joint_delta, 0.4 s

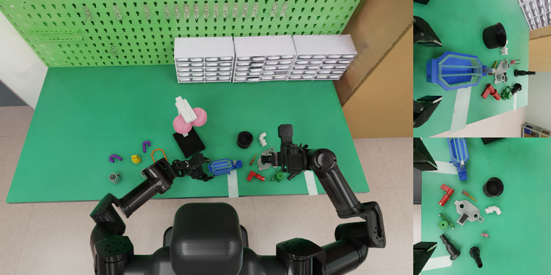R joints -28 -59 22 -110 -140 63 -82, 432 -299 237, 37 1 -93, 3 -100 0, 107. L joints -31 31 -61 -84 25 18 -32, 453 -27 44, 19 -80 -57, -97 -23 0, 80. Camera 28 -7 1248, 45 0 -89, 0 -100 0

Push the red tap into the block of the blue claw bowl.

L493468492539491498502499
